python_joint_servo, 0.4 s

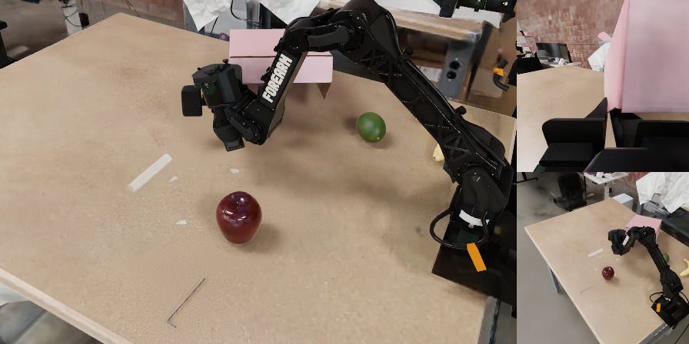R joints 1 143 73 52 58 16, 525 -136 92, 52 -84 -16, -85 -53 0, 2. Camera 39 628 610, 36 -68 -64, -87 -49 3
arm.servo_j([0.023, 2.502, 1.278, 0.907, 1.015, 0.278])
arm.gripper.move(0.002)

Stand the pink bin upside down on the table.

arm.servo_j([0.028, 2.529, 1.282, 0.919, 1.020, 0.284])
arm.gripper.move(0.014)
